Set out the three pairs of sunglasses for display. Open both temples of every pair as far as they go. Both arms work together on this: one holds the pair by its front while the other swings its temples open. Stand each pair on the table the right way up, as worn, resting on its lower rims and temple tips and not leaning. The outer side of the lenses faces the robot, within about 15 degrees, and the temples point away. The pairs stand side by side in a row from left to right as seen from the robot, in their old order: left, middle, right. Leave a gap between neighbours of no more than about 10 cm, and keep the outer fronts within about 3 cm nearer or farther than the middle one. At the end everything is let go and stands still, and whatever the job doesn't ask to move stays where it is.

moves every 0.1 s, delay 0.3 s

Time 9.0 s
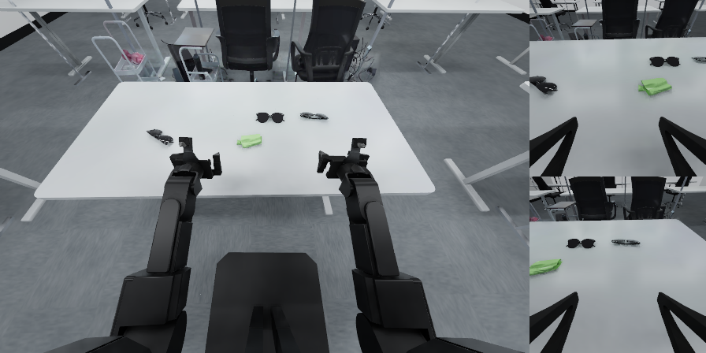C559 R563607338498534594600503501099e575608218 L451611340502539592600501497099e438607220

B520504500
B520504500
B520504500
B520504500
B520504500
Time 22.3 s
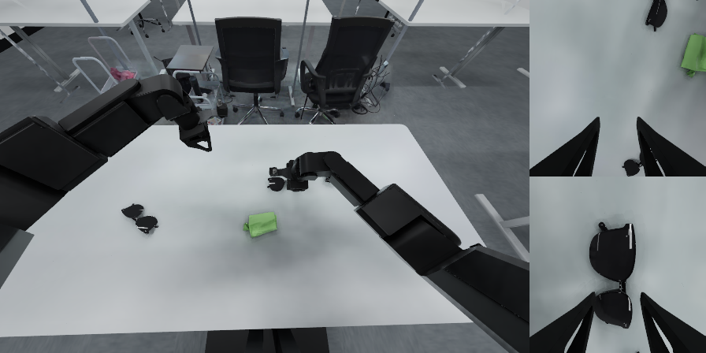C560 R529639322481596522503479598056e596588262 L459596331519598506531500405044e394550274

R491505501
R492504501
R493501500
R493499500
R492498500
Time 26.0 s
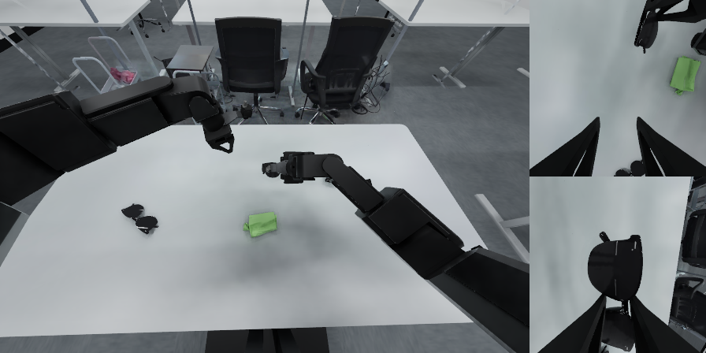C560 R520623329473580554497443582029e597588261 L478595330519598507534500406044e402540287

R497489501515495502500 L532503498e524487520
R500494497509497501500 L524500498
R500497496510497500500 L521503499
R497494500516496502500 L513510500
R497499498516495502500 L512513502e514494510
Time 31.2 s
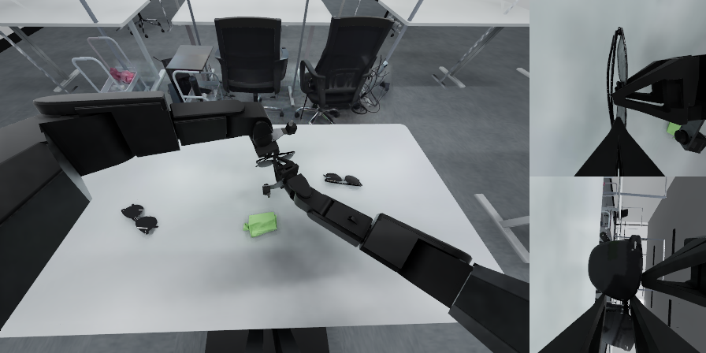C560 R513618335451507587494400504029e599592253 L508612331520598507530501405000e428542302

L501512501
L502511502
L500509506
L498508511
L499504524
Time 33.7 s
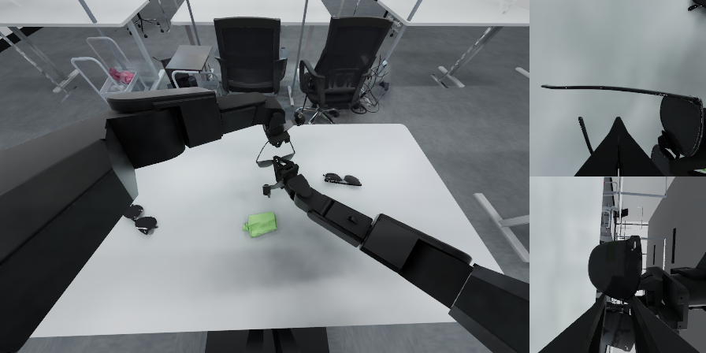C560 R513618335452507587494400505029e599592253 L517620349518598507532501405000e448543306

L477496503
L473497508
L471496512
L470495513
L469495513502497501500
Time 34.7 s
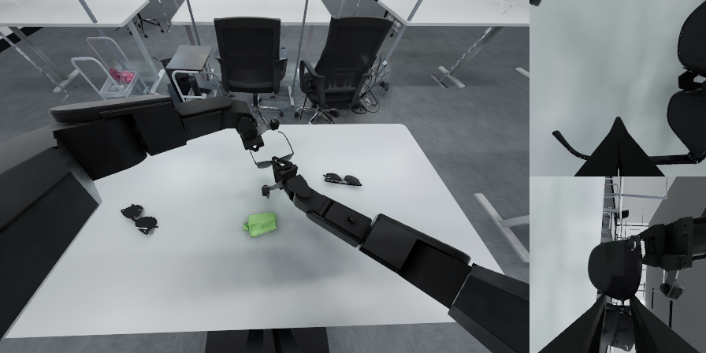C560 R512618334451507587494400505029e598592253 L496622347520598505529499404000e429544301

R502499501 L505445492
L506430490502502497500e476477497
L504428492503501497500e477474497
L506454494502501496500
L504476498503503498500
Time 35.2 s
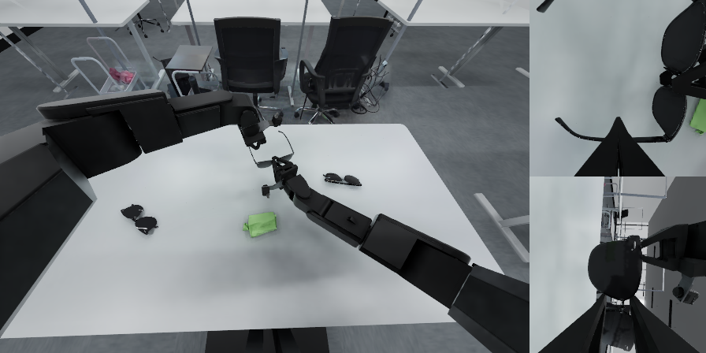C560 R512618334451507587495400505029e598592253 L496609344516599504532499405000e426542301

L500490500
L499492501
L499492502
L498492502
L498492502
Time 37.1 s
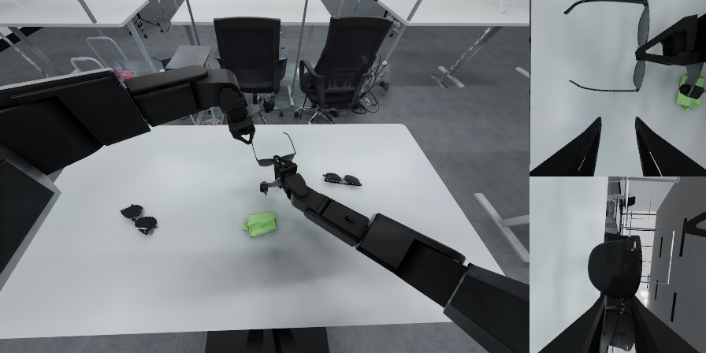C560 R512619336460512591494401511029e595593253 L487597340520598505525500403049e413535296

R490498502497504502500 L474512489498503501500
R492506502497504501500 L478513487498504501500
R496515504496507500500 L474515482498507501500
R494522505495508500500 L465518480497507502500
R494517502496505500500 L472517485497503502500
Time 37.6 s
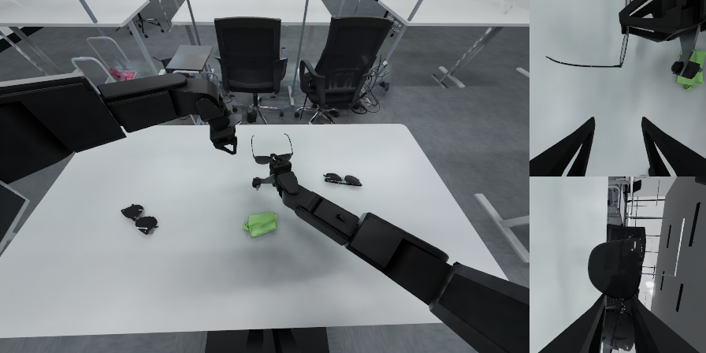C560 R511619339471517594495401517029e590595254 L477601333521598500514497401056e405533291

R497523499 L476518484497504502500
R500530499 L473519480497507501500
R500541498 L465522478496506502500
R499531496497500498500 L472519483497503503500
R497517495498500498500 L475518484497504502500
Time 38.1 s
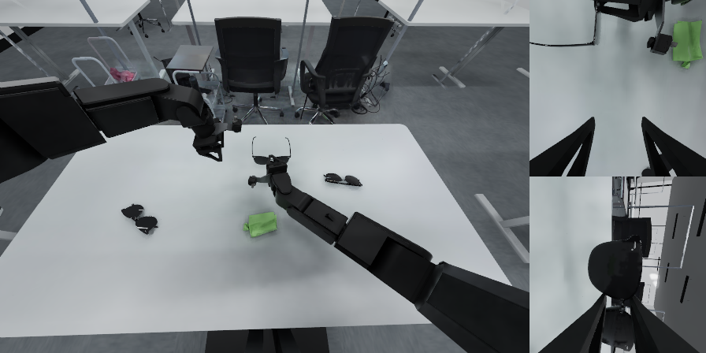C560 R510626341478519596498402519029e584597254 L467604328521598496503496400057e399532287

R495504496 L472518481497506501500
R494501497 L463521479496505502500
R495502496 L472517484496503502500
R495502496499499500535 L475516485496503502500
R496502497499499500535 L471517483497505501500e490509485
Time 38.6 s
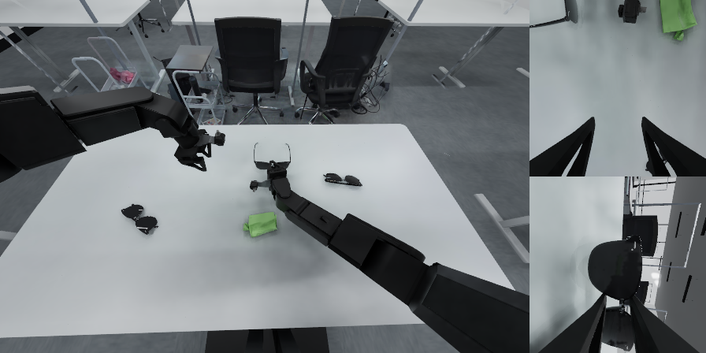C560 R511634341480521596497402521029e581598254 L452610319519598491489493401057e393532281

R496502497499499500525 L463520480496505502500e487511480
R498502497499499500506 L472516486497501502500
R498502498 L475514488497501501500
R499501499 L472514485498505500500
L462519479496504502500
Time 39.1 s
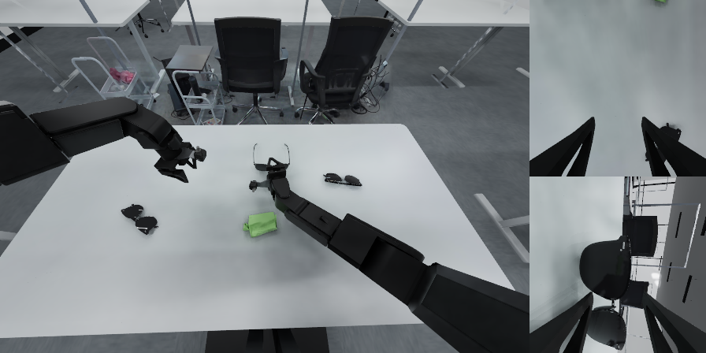C560 R510634341479521595497402521062e581598254 L439614313516598486481489403057e387533274

L472515483496501502500
L476513486497502501500
L472514484497506500500e494498491
L466517477496505501500e492495488
L474512481496503503500
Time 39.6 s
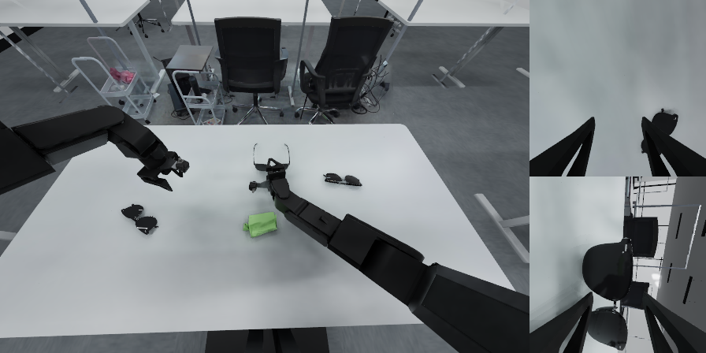C560 R510635340479522595497402521062e581598253 L429618308514598483472487405057e384534268

L479510483497504501500
L476512481497507500500
L470515476496507501500
L477512478496505502500e497489498
L478510480495504501500e498488500
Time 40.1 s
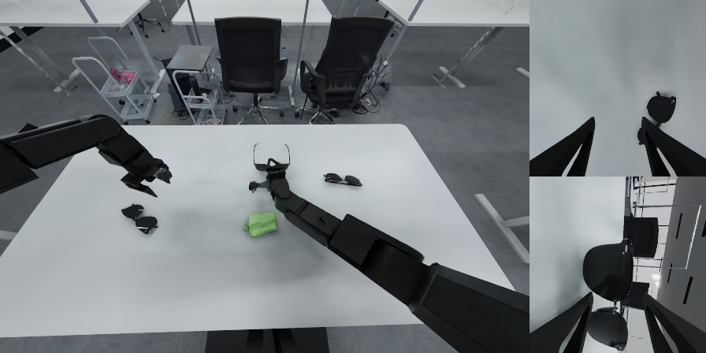C560 R510635340479522595497402522062e581598253 L415622303513597480463486408057e381532264

L473509485497507501500
L467510483498507502500
L472509482497504503500
L479507486497503502500
L481506492499504501500
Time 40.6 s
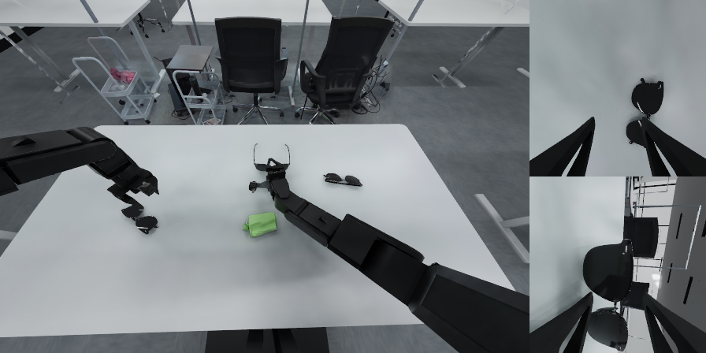C560 R510635340479522595497402522062e581598253 L404628296510596475454482413057e380529263

L480505490499503502500
L479505489498502503500
L483504492
L485504495499501502500
L485503496
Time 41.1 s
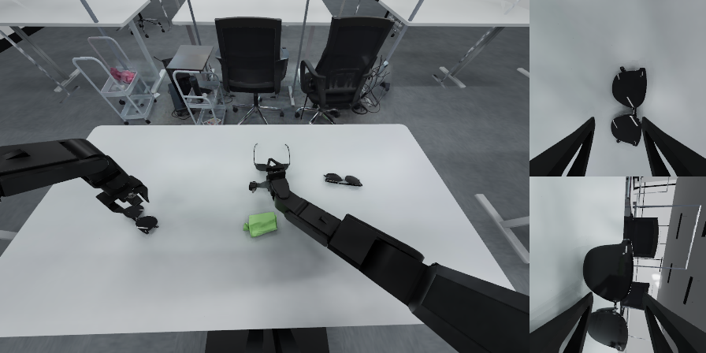C560 R510635340479522595497402522062e581598253 L396631290508596472448480417057e378527261

L484503494499501502500
L484503494
L485503494499501502500
L488502496
L491501497
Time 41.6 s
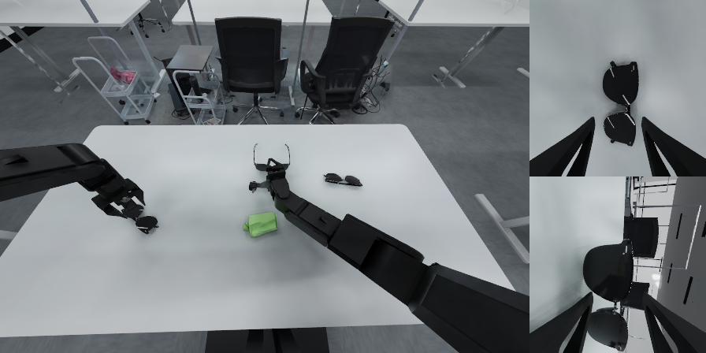C560 R510635340479522595497402522062e581598253 L393632288508595471445480419057e378527260

L492500498
L492500498
L492501498
L492501497
L494500498
L497500499
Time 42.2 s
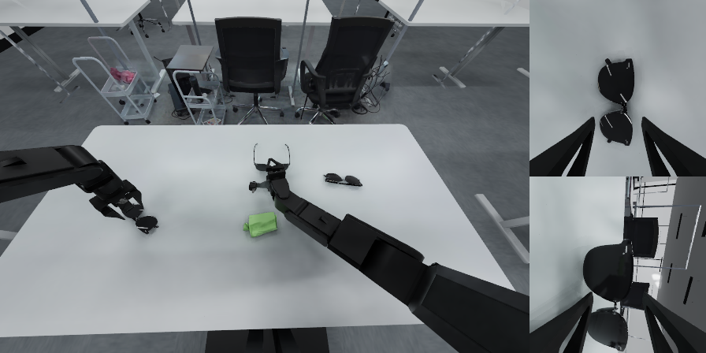C560 R510635340479522595497402522062e581598253 L391632288507595471444480420057e378527260

hold
hold
hold
hold
R501499495 L501511498
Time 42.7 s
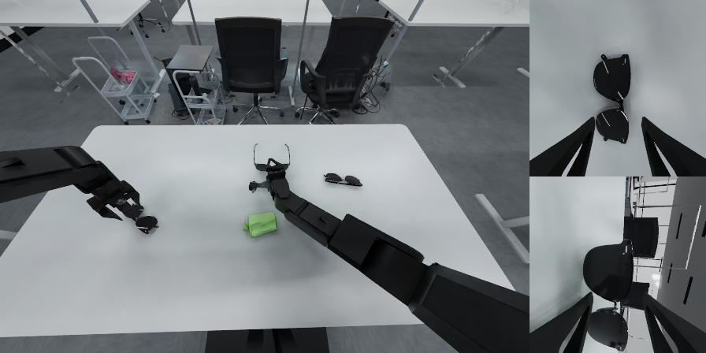C560 R510635340479522595497402522062e581598253 L389633287506595471445479419057e378527260

R503498491 L502523497
R504495482 L502527492
R505492475 L507527487497500499500
R511482475 L506515491
R512473480 L504507495
R509466485503499501500 L505504497
R506469488503499502500 L506504497
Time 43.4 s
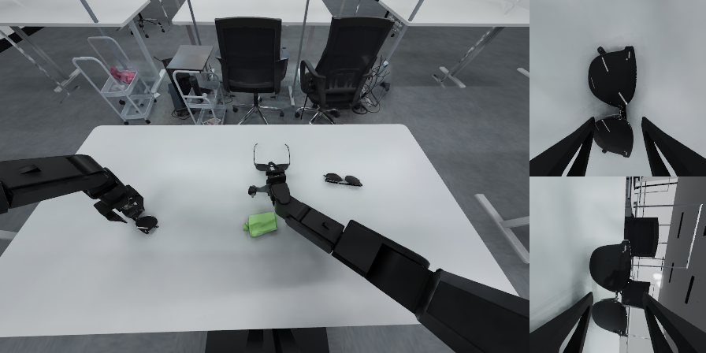C560 R511634332479524595497403524062e585599250 L388641286504596471445479420057e379531262

R505477489 L507504496
R506483490 L507504496
R506486492 L505503496
R506487494 L503501498
R505490495 L502500499
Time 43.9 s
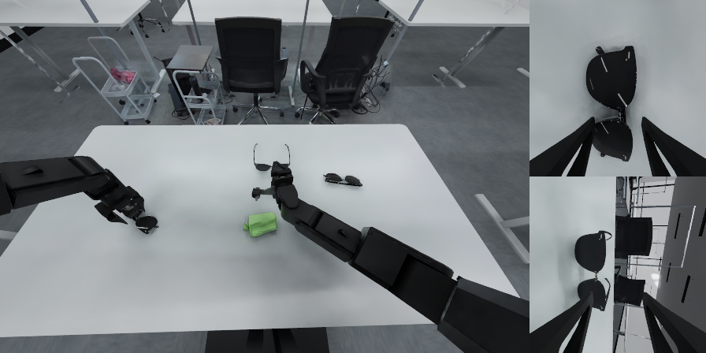C560 R514623328478522595497402521062e592597246 L388641286505596471445478419057e379531262

R505491495
R506491495
R506491495
R506492496
R504495497
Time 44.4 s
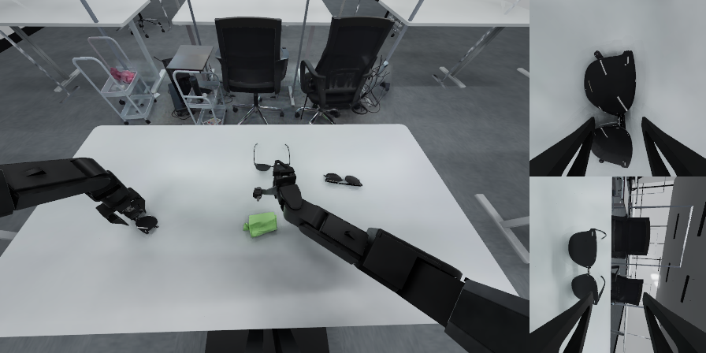C560 R515618326478521595497402521062e595596245 L389642285505595470445478420057e380532262

R504497498
R504499498
R504499498
R504499499
R504498499
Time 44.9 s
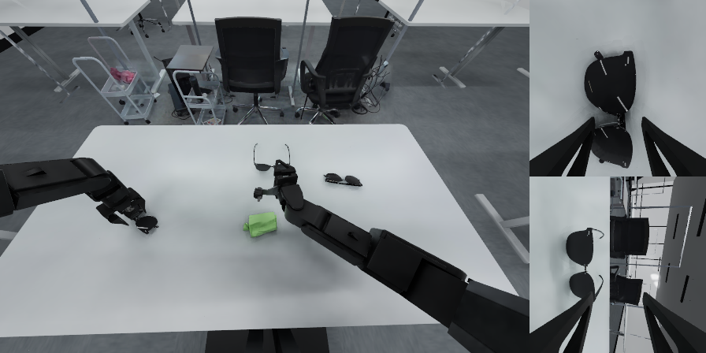C560 R516617325478521595498402521062e596596245 L389642285505595470445478419057e380532262

R504498499
R503498500
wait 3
L503502499500500500495
L506505497500500500495
L505504497500501500491
L502501499500501500491
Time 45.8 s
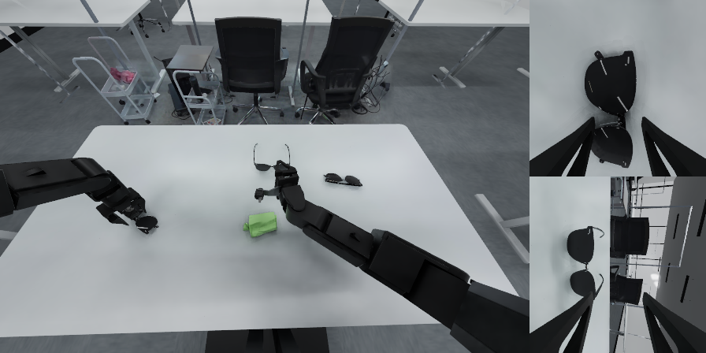C560 R516616324478521595497402521062e597596245 L389642285505595471445478419056e380532262

L500501500500500500491
L500504499500500500491
L500503499500500500491
L500501498499500500491
L499501497499500501491
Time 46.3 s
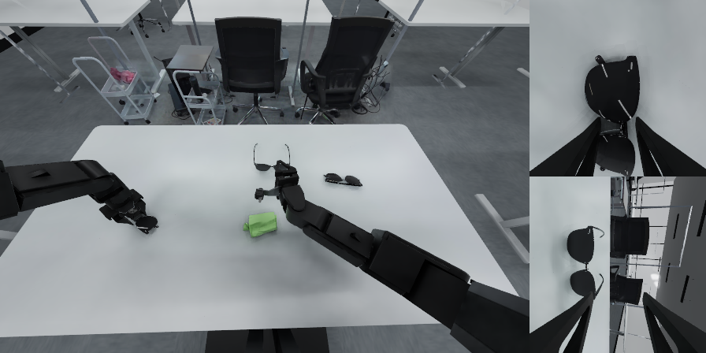C560 R516616324478521595497402521062e597596245 L391644285505596471445478420038e380533262

L498500498500500501491
L499500498499500500495
L498501497499500500495
R505497498496498499495 L502486500499497499495
R511495497491496499495 L507471501498495497505
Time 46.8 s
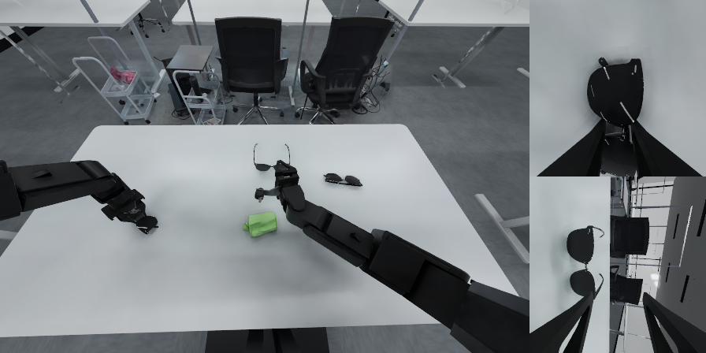C560 R516616324478521595497402521062e597595245 L391644285505596471445479419030e380533262

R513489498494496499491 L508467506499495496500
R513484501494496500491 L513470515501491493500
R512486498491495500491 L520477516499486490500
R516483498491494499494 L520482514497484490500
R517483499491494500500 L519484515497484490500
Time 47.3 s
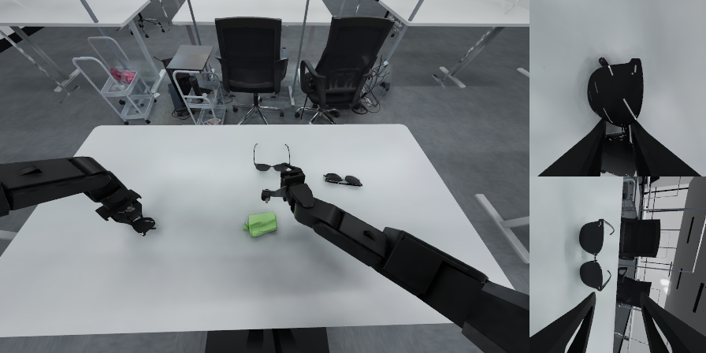C560 R521618322473536589494407536051e604591245 L395637283514593466452476416029e379531261

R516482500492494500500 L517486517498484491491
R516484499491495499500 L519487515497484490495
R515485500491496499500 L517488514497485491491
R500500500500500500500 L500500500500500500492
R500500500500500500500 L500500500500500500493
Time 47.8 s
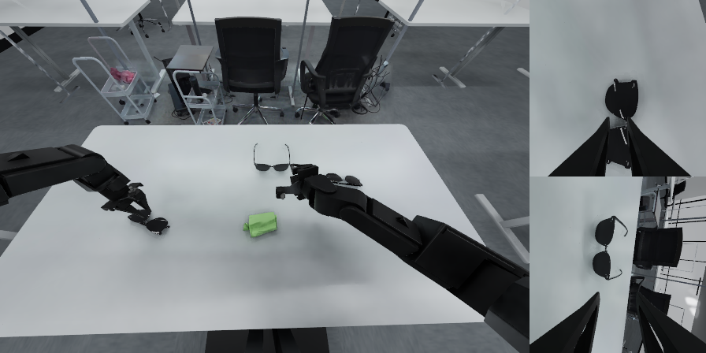C560 R529614319465555576488417555045e614584247 L408629287541585467472477407016e379530261

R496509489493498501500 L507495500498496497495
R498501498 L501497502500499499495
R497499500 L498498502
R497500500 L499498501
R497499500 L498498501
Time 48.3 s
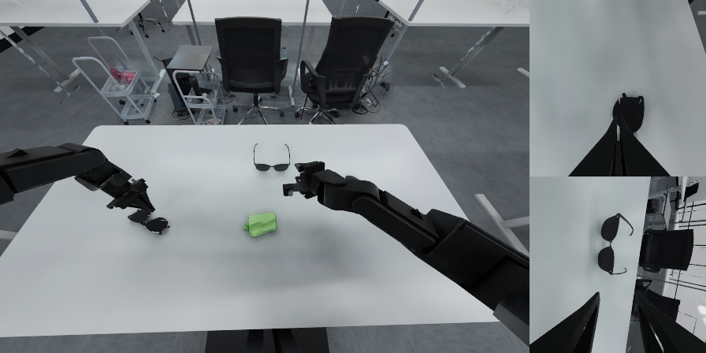C560 R531613319464558573488420558045e617581248 L410629288547582467477476406000e379531261

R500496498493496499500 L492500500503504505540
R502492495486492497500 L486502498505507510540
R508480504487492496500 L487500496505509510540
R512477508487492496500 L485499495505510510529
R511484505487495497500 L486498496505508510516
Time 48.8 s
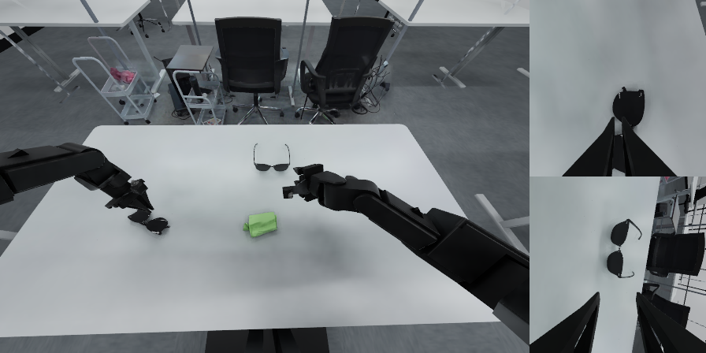C560 R530614314460568561482429568045e618579251 L408630288539586468474476406028e379531261

R511489505489499497500 L489499495504507508507
R510493505490501497500 L492498496503506506500
R507496505495501498500 L494497497502503504500
R506496506496503498500 L494497497502503503500
R506497501492504498500 L491498498502504504500
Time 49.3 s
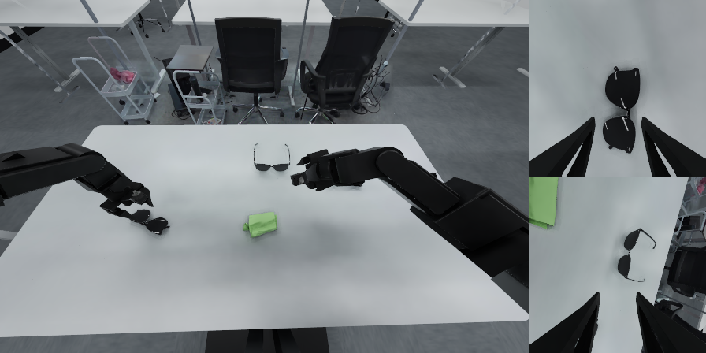C560 R532607313458581541473446580045e619572259 L402632286522593470466478409056e378530259

R505494503492504498500 L490498497502505506500
R504494504493505498500 L491498497503504506500
R502497503495503499500 L494497497502503503500
L496497497
R500503500 L498498498
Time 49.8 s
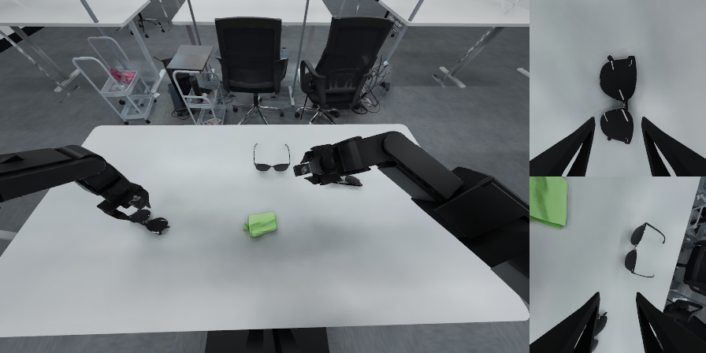C560 R535604314462587533476457587045e619569263 L399632286512595472461478410056e377529258

R499503499 L498498498
R499503499 L498498498
L498498498
L498497499
L498498500
